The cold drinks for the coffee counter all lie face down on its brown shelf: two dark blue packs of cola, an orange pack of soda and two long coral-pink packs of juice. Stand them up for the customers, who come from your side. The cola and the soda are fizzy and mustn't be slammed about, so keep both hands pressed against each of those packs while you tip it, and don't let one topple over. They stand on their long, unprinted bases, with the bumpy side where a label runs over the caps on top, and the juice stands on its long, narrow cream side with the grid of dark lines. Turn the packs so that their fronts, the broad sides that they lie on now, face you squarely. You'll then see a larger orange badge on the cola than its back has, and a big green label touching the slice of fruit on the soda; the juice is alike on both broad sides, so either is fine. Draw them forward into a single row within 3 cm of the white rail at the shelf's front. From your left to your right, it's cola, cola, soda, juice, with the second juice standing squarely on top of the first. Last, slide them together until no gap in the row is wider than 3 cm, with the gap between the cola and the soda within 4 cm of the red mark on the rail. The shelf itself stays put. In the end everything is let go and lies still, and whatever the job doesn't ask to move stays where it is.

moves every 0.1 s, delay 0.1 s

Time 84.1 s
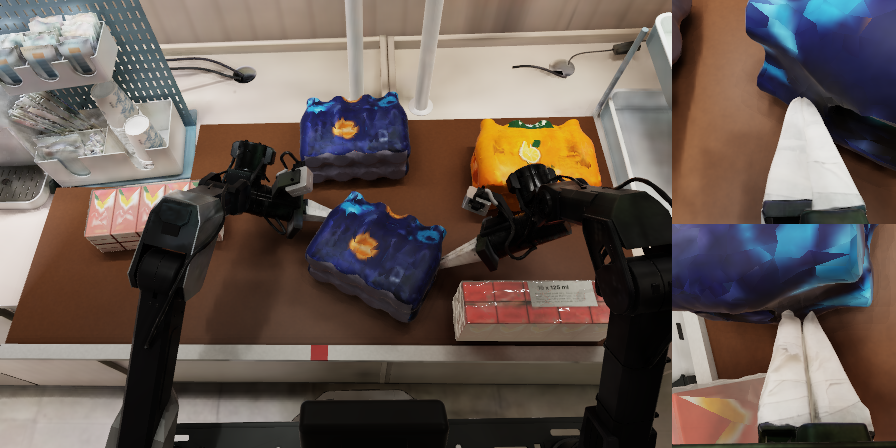C562 R539710341420560493532551580000 L492711367589546499501497400000

R469486520509496509500 L512496485498506500500
R463486523509497509500 L505495489499505501500
R458486525510496508500 L499495493499503502500
R451486525511495508500 L495495496499501503500
R446485526510495508500 L491495498500500503500
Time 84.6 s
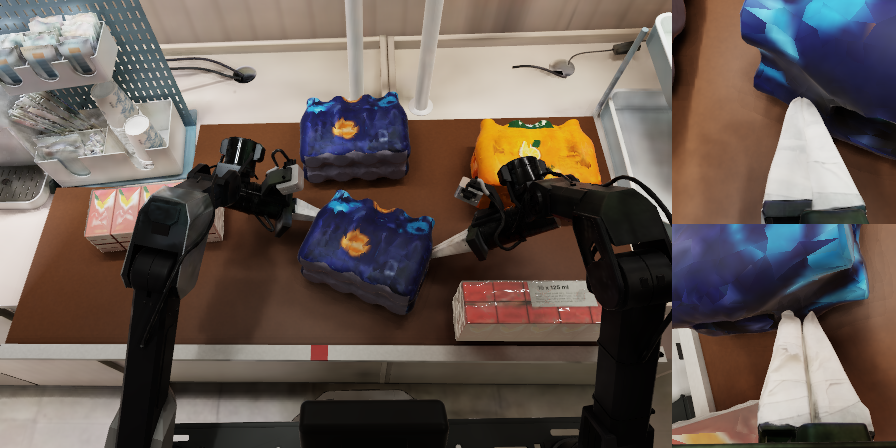C562 R536710345419558496534553578000 L487711367586551499502495400000

R500500500500500500500 L500500500500500500500
R500500500500500500500 L500500500500500500500
R496500507497504499500
R499501503 L497500500
R499501501 L498500503
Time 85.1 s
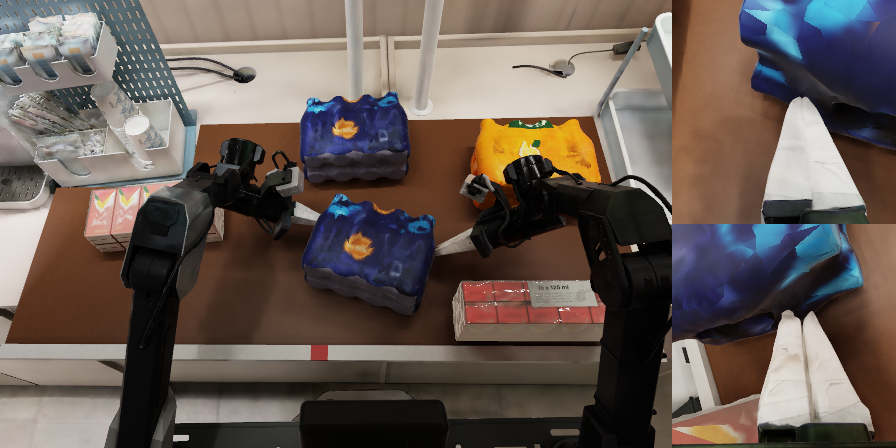C562 R537710346419559497539556573000 L486711365585553497501493400000

R499501501 L498500503
R499501501 L497500503
R500501495501499497500 L493499500503495500500
R502501490502498495500 L488499497504491501500
R501500484503498493500 L485498492504489501500
R500500482503498492500 L484497490504487500500
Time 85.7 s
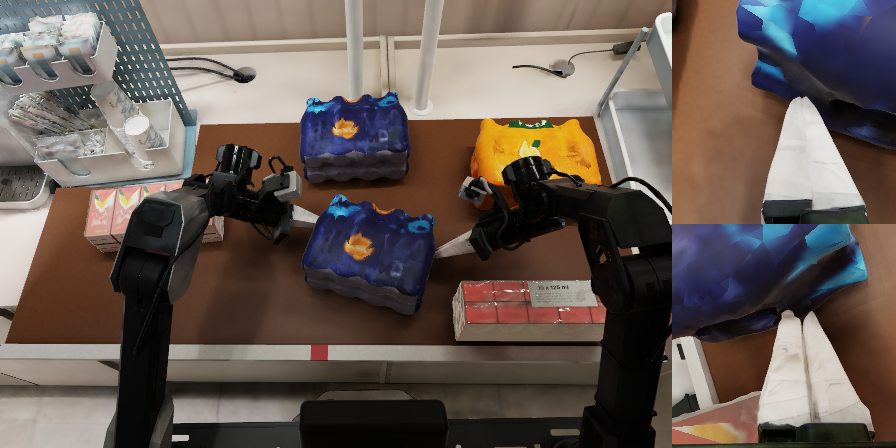C562 R538710345422562498540553575000 L485711363585553504508496400000

R498499483503498492500 L485497491504487500500
R497500485502498492500 L486497492505487501500
R492498493502499494500 L498499493504491499500
R486497500502500496500 L508499493502496497500
R485493507505502500500 L511497495502499496500
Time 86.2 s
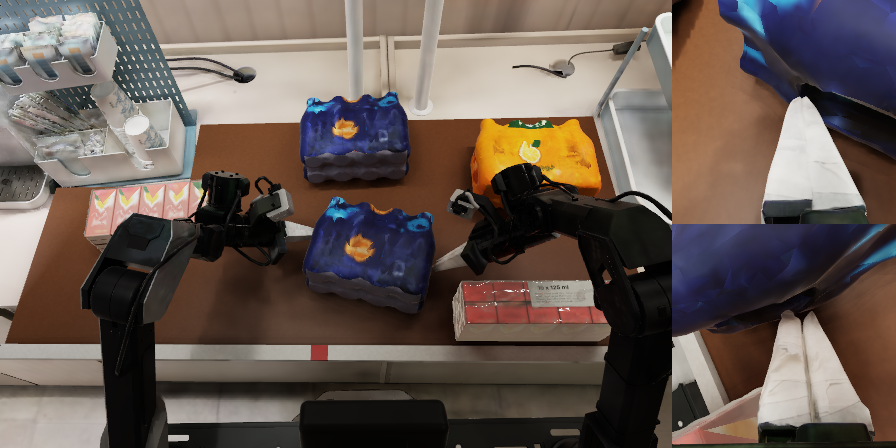C562 R537710339431573500546544577000 L482710358583551522525500403000

R483489510508504503500 L513496495503500496500
R483488516508506505500 L513495497503500496500
R481486522509507507500 L513494498503501496500
R480485532509509510500 L511493503503501497500
R479484538510510511500 L510493505503502496500
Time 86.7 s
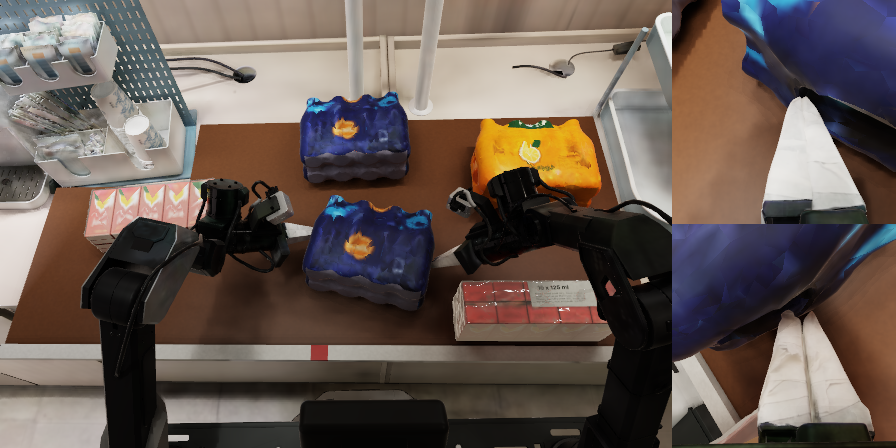C562 R536710342433574510559544567000 L482710359583548529533500405000

R476484542510509513500 L511492507503502496500
R472483541510508514500 L513491508504503496500
R468483535509506515500 L516490507504504496500
R464483527509504515500 L518488507504505496500
R462484514508502514500 L520488503504507496500
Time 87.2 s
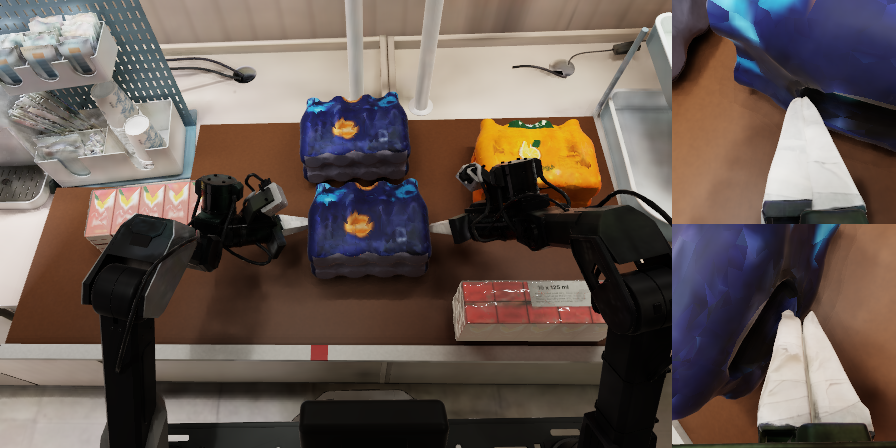C562 R535711361432565534572549550000 L480710364581547533538500408000

R461484503507500512500 L522488500505507496500
R478493502504505507500 L507493509503501499500
R495501507502511502500 L492499519502496501500
R491500513502509502500 L496498528503496500500
R485499519503506503500 L500498534504496500500
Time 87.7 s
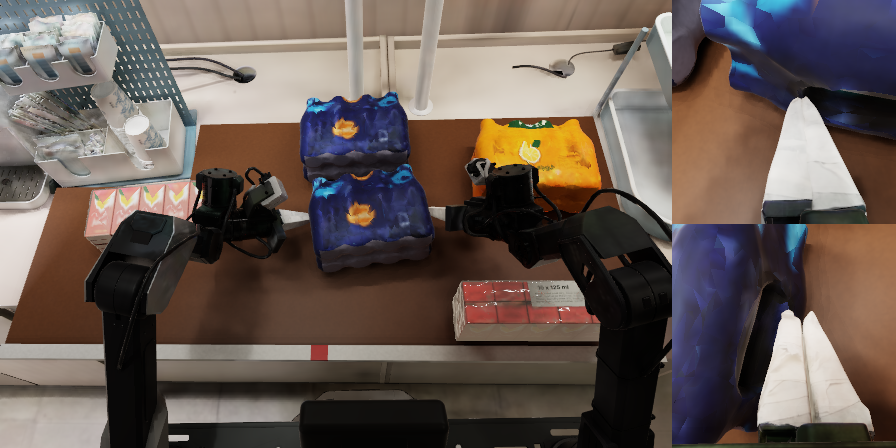C562 R536711370439558553578552533000 L479711367581548533539498408000

R484497514503501503500 L501497527504497500500
R484497502502497502500 L501495515504499500500
R485497496501496502500 L500495508503499500500
R486496496501496502500 L499495507503499500500
R487496496501496502500 L499495507503499500500
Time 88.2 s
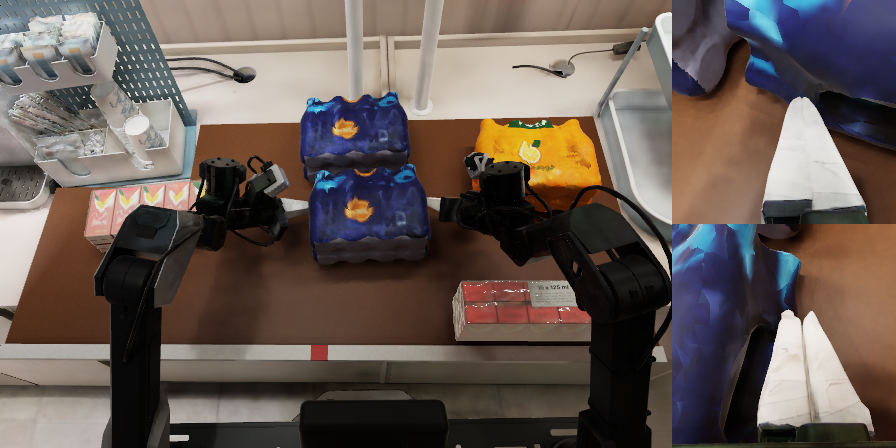C562 R536712375442557558580553529000 L480711373580548535541498409000

R487496496501496502500 L499495507503499499500
R488496496501496502500 L499495506503499499500
R488496496501496502500 L499495506503499500500
R488496496501496502500 L499496504
R488496496501496502500 L499497504
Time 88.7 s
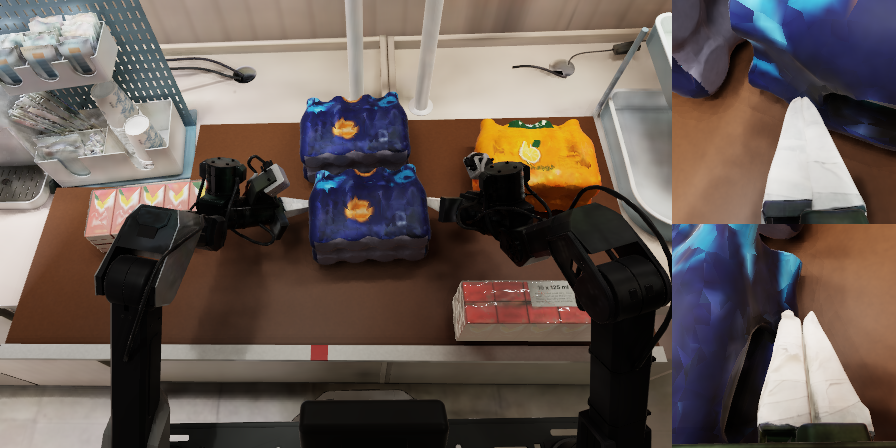C562 R535712375442556559580553529000 L480711374580548536541499409000

R488497496501496501500 L499497503
R488497496501496501500 L499497503
R488496496501496502500 L499498502
R488497496500496502500
R488497496500496501500
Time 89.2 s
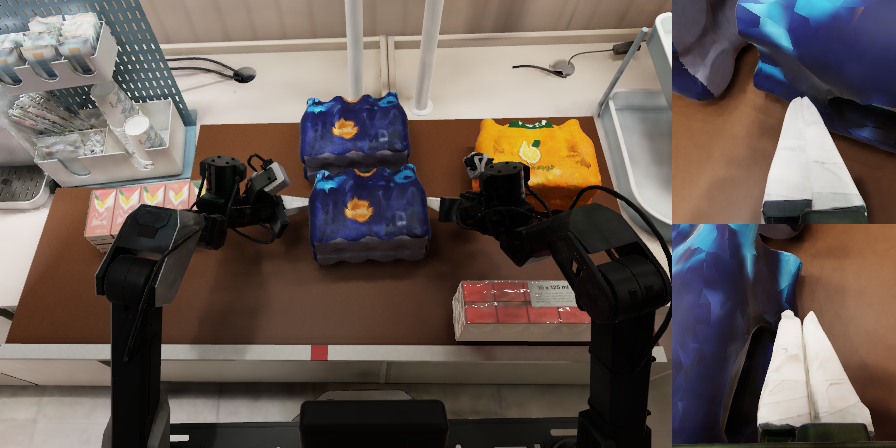C562 R535712375442556559580553529000 L480711375580547536541500409000

R488496496501496502500
R488496496501496502500
R488497496501496502500
R485496500496501498500 L503499499500501499500
R481494504492505494500 L507498498501502499500
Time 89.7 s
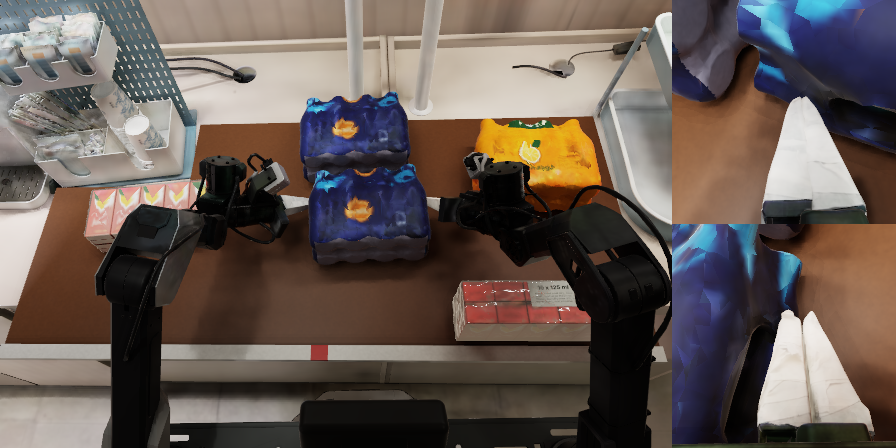C562 R535712375443558559581553527000 L480711375580547537541500409000

R471491498494501496500 L514496494501505498500
R462487492497496501500 L521495491501507498500
R455480491503492506500 L526488490503509496500
R449471491508487510500 L531482488505510495500
R449461490512486512500 L531473487507511495500
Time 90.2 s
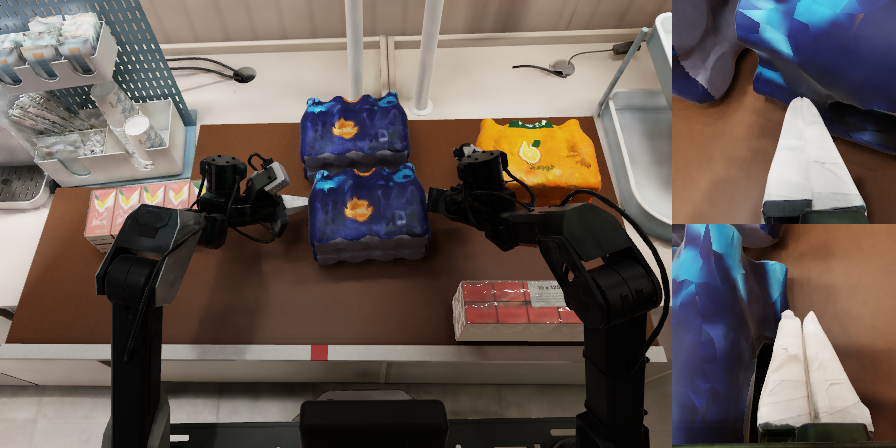C562 R535712377456568559587547511000 L480711375581547536541500409000

R450451490515485514500 L531464486509511494500
R451443486516483515500 L531457483509512494500
R452437483518481515500 L531452480510512494500
R454436479517479515500 L531452476509512494500
R455438476516479514500 L531453473508513494500
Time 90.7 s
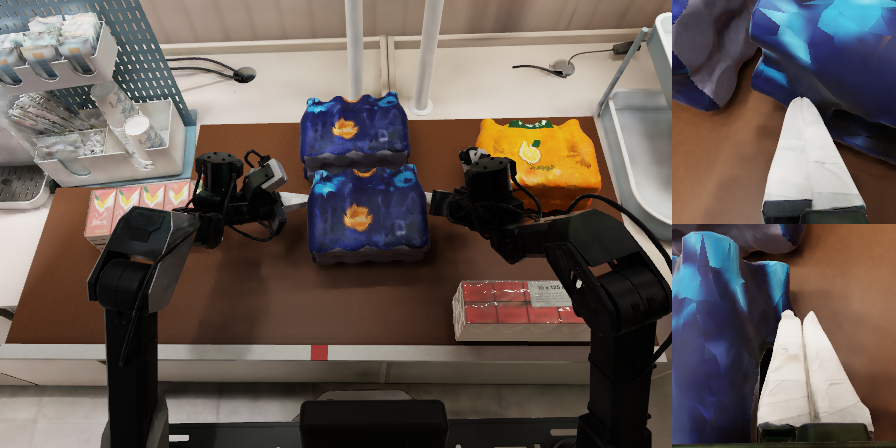C562 R534707375450559563584551518000 L480705374581546537541502409000

R458441472514479513500 L531456469507513494500
R460444469514479512500 L530459466506513495500
R463447466513479511500 L530462463505514495500
R465452463512479510500 L529464461505514495500
R468458461511479510500 L528469459504514495500
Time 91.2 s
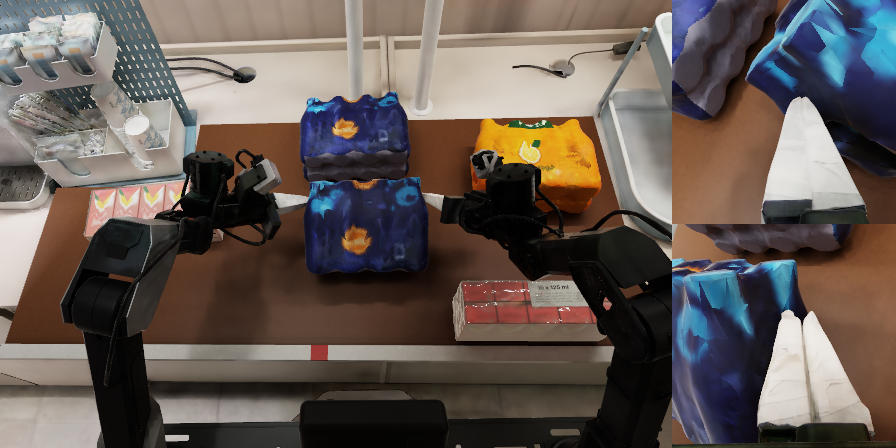C562 R533696367439549562577555532000 L480695366582544536538504408000

R470463459510479509500 L527472458504514496500
R472468458507481507500 L526477457503514496500
R474472457504483505500 L524480456502513496500
R476478458501485502500 L523486456501513496500
R477484459499486500500 L522490457501513497500
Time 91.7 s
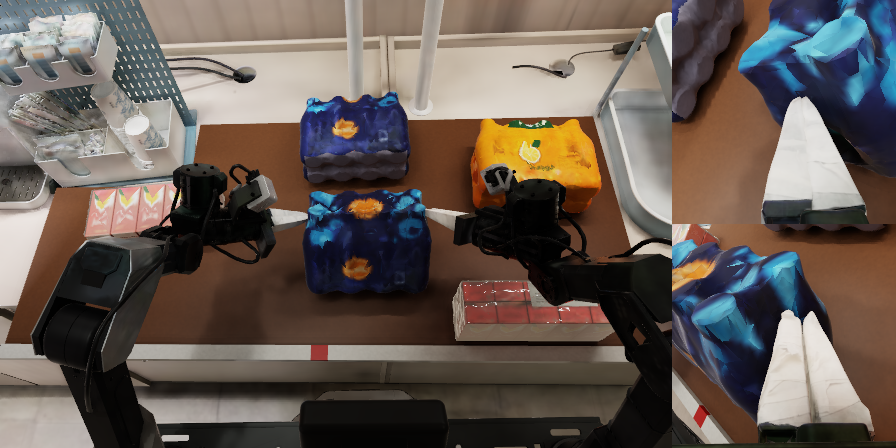C562 R533689354431544557571556543000 L480688353584544532534504406000

R480491461498487499500 L520495459500512498500
R484496463497488498500 L517499461499511498500
R486501465496490498500 L516503463498510498500
R489505468496491499500 L515507466498510498500
R491506472497492499500 L514506470498509499500
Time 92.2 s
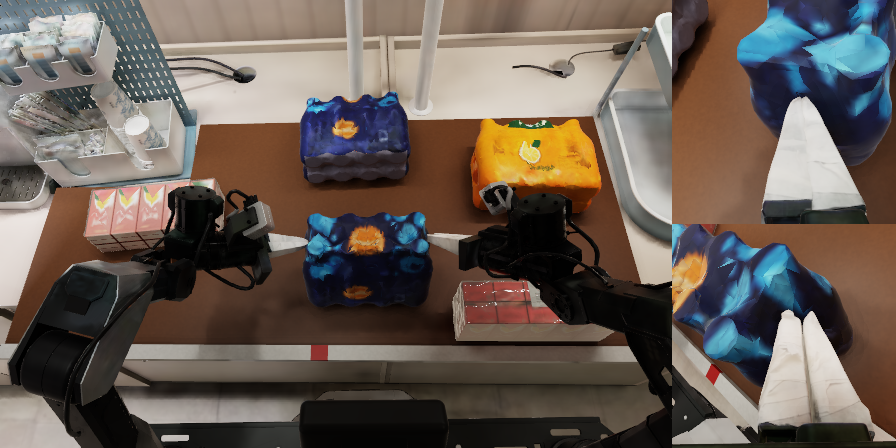C562 R532687342430551549571553546000 L480688341585544527529504404000

R492507475496493500500 L512506473497508500500
R499510485496497498500 L506508482497504501500
R506514493495501497500 L500511489495501501500
R513512495495503497500 L494509491495499501500
R519511496495505497500 L488507492496498501500
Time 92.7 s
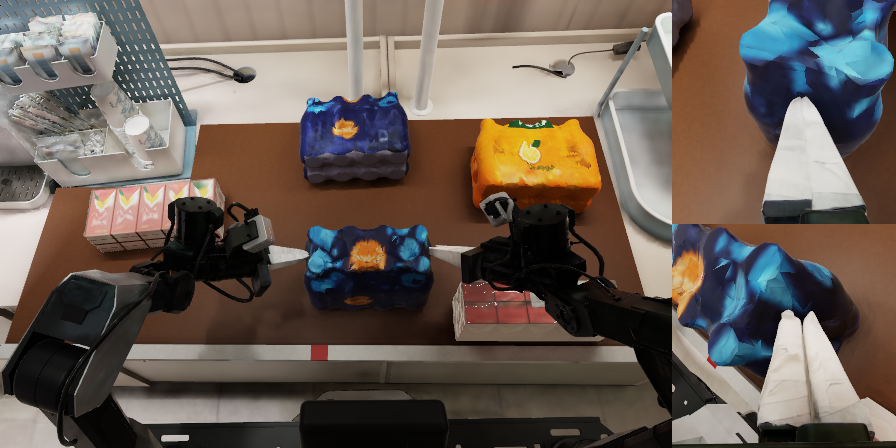C562 R533689337430553547571553546000 L480689337585545526527505404000

R522498495496505498500 L484496491495497501500
R522482496499505499500 L481486492496496501500
R519471497501505499500 L481475495499496501500
R516469497501504499500 L483472496499496501500
R511482499500503499500 L489484498499497500500
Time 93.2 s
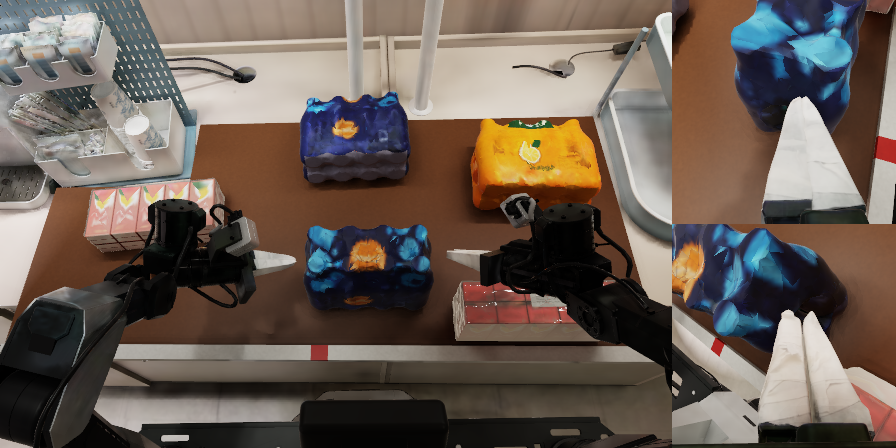C562 R540683333433557548574554541000 L475683332585547525528501404000

R508494501 L493497501
R506503501 L495506501498498501500
R506504500 L495507501497498501500
R505504500 L495506501497498501500
R505504501 L495506501497498501500
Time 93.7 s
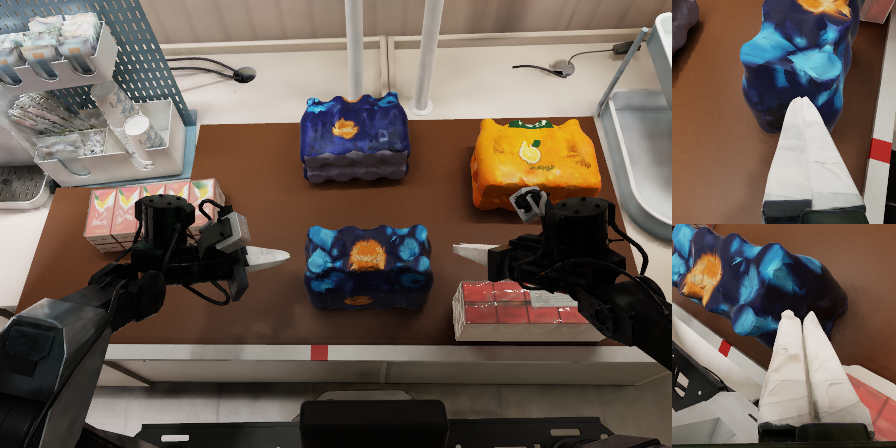C562 R541679333433556549574553541000 L474678332585545527529502404000

R504503501 L496505500
R503502500 L498503500
R502502500
hold
hold
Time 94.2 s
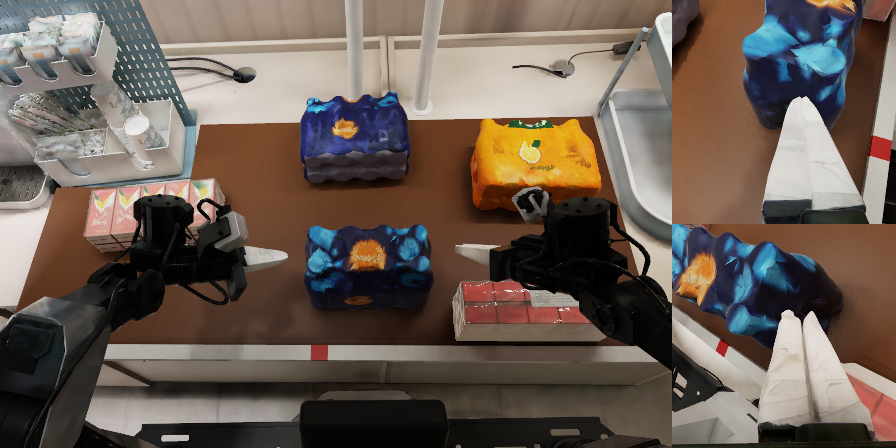C562 R542680333434557549575553539000 L474679332585546527530501405000

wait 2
R505497501504501494500 L513498502500504504540
R509495503507503489500 L527495504499507507540
R513489503511503484500 L549489507499513511540
R515485503514503479500 L561488508499517515540
R515484503513503479500 L565488507499517514540
R513485503512501480500 L561491506499515513539
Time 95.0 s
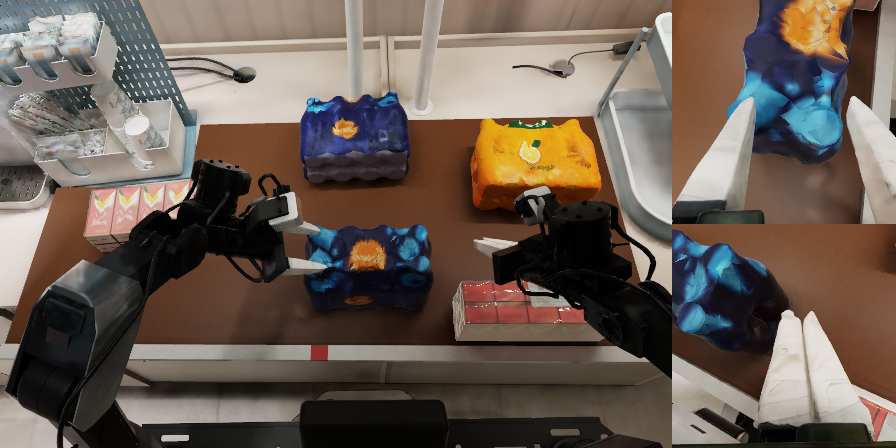C562 R550678336456564563589523539000 L491677335577563511514500401067

R509489502508501486500 L547493504500511510523
R505492500506500491500 L534494503501508507509
R501495500503500495500 L518496502501504503500
R499496499 L508497501
R498497500 L502498499
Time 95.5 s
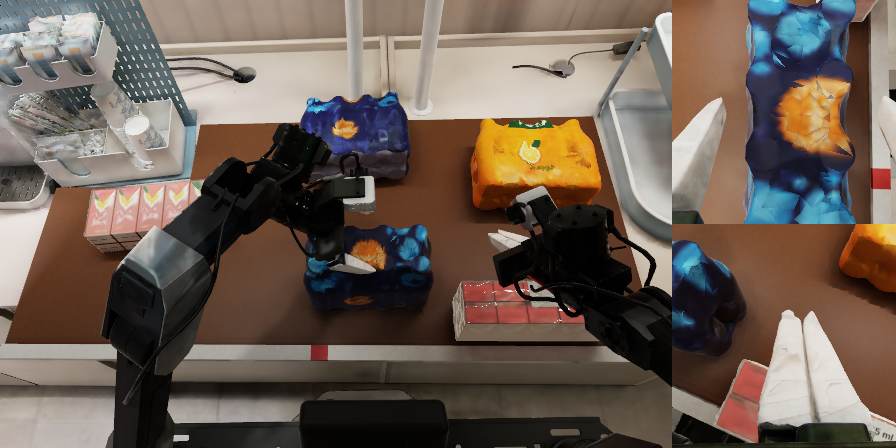C562 R555675336470564570592500539000 L507676337569573500501500400098

R498498500
R498498500 L501498500
R498498500 L501498500
hold
hold
hold
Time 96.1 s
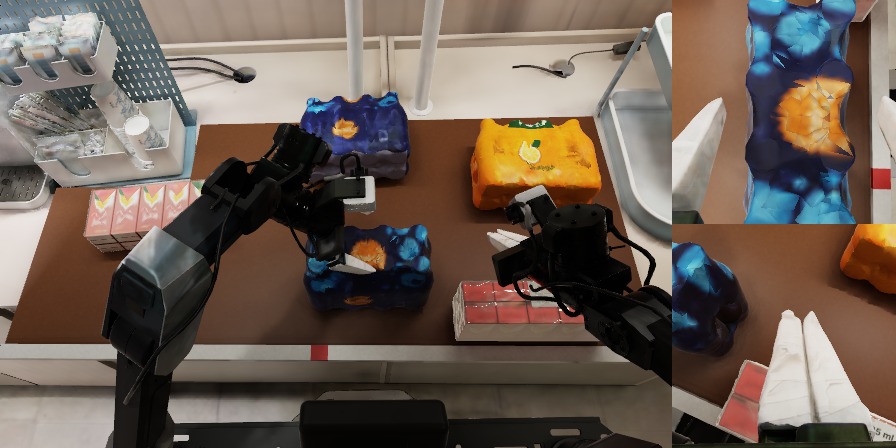C562 R554674336470564571592500539000 L507676337569573500501500400098

hold
L500509498500500507500
L500518497500499515500
L502523497500500518500
L502525498499501518500
L502521500499501515500
L502518501500501512500
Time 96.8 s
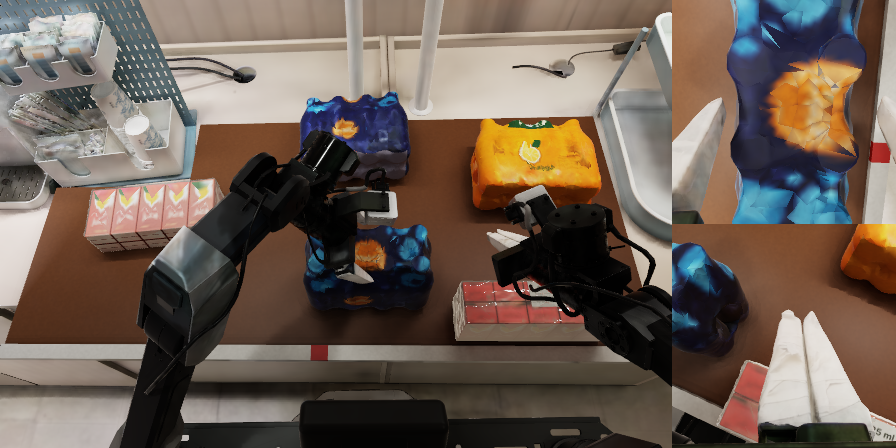C562 R554674336470564571592500539000 L506684336547588501502501400098

L502510501500501506500
L502504500
hold
hold
hold
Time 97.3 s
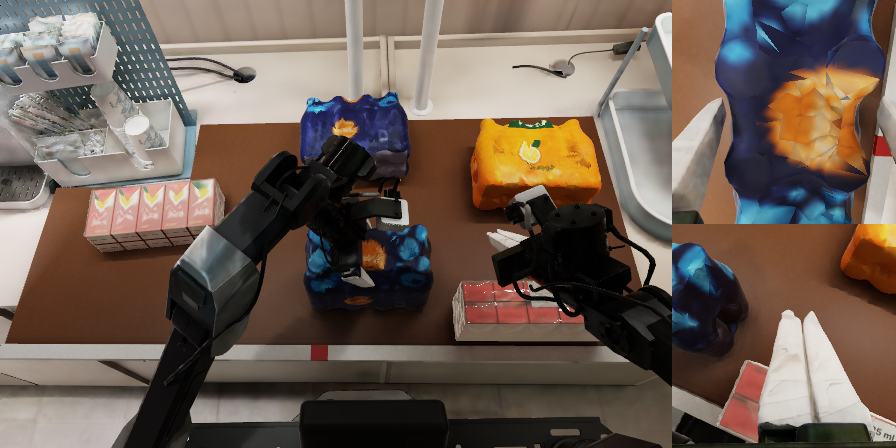C562 R554674336470564571592500539000 L507688336540592501501500400098

L500500500500500500460
L500500500500500500460
L500500500500500500460
L500500500500500500460
L499500500500500500460
